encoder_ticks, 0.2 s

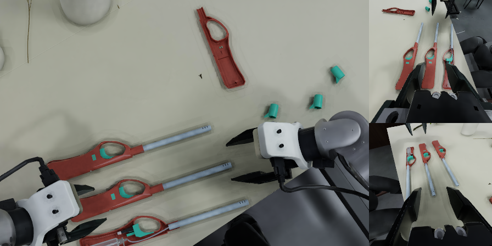R joints 3 -47 -7 -16 24 17 61, 216 -142 40, 36 80 -49, 90 -44 -6, 47. L joints -65 61 -55 10 -39 8 -69, 270 68 71, -14 -75 -64, -99 14 4, 43. Camera 157 -11 827, 19 -12 -97, -54 -84 0
2082,1517,1969,1865,2317,2241,2744,47,1312,2743,1418,2167,1602,2139,1261,43

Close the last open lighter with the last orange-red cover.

2145,1570,1891,1905,2382,2194,2749,48,1381,2767,1478,2174,1488,2096,1259,44
